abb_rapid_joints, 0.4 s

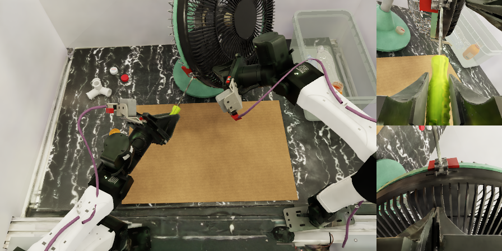R joints 27 84 79 -28 -35 -106, 363 -43 300, 36 82 -45, 24 38 89, 0. L joints -32 48 25 26 6 -35, 266 97 249, 79 -61 5, -52 -64 56, 23. Camera -171 63 942, 50 -1 -86, -11 -99 -5
T_ROB_R: MoveAbsJ [26.9,83.8,79.2,-28.0,-35.0,-105.8], vmax, fine, tool0;
T_ROB_R: g_MoveTo 0.0;
T_ROB_L: MoveAbsJ [-32.1,48.3,25.0,26.2,6.0,-34.7], vmax, fine, tool0;
T_ROB_L: g_MoveTo 22.6;

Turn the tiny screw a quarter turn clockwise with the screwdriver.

T_ROB_L: MoveAbsJ [-34.6,47.5,26.1,23.5,1.8,-18.3], vmax, fine, tool0;
T_ROB_L: g_MoveTo 0.0;
